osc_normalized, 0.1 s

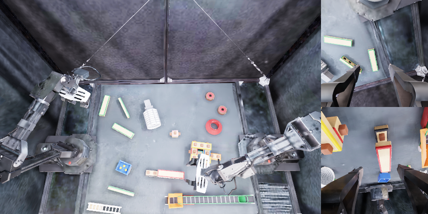R -105 -89 114, 9 48 -87, -98 20 2, 55. L 185 400 236, 0 1 -100, 34 94 1, 55. Camera -188 18 1056, 40 2 -92, 0 -100 -2

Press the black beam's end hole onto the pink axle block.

[-0.008, 0.012, -0.012, 0.003, -0.007, 0.025, -0.89, 0.000, 0.000, 0.000, 0.000, 0.000, 0.000, -0.89]
